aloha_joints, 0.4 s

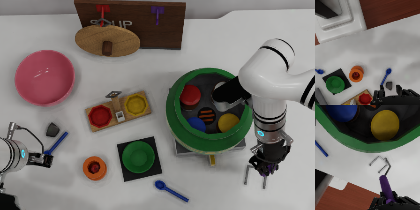R joints 61 87 -141 -69 -95 -98 -161, 244 -237 138, -35 -20 -92, 49 -87 0, 20. L joints -35 -59 133 120 113 70 -49, 279 253 173, 18 -5 -98, 26 97 0, 32. Camera 99 11 1040, 31 -1 -95, -4 -100 0
[-0.616, -1.023, 2.330, 2.089, 1.979, 1.218, -0.861, 0.52, 1.069, 1.511, -2.458, -1.212, -1.665, -1.706, -2.817, 0.32]

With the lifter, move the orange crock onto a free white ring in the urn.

[-0.616, -1.023, 2.330, 2.089, 1.979, 1.218, -0.861, 0.52, 1.089, 1.467, -2.429, -1.266, -1.629, -1.752, -2.787, 0.00]
